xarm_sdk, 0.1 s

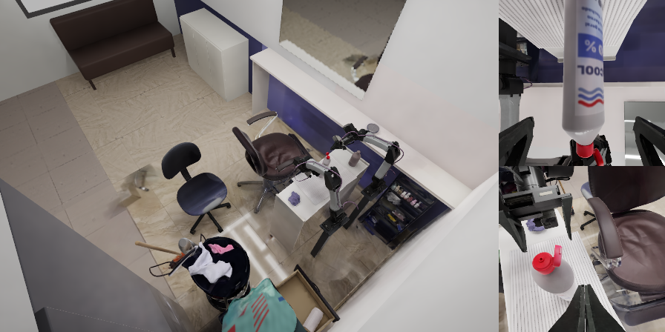R 369 -58 545, 32 76 -57, 92 -40 0, 0. L 347 82 461, -9 -87 -48, 99 -11 0, 89. Camera -263 1209 2139, 45 -35 -82, -61 -79 0
right.set_servo_cartesian([369.4, -57.5, 544.9, -179.7, -55.2, 66.5])
right.set_gripper_position(0)
left.set_servo_cartesian([346.5, 82.4, 461.2, 179.6, 61.5, 83.5])
left.set_gripper_position(846)

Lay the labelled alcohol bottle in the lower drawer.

right.set_servo_cartesian([369.4, -57.5, 545.0, -179.9, -55.3, 66.6])
left.set_servo_cartesian([347.1, 66.6, 452.1, 177.8, 61.1, 81.7])
left.set_gripper_position(850)
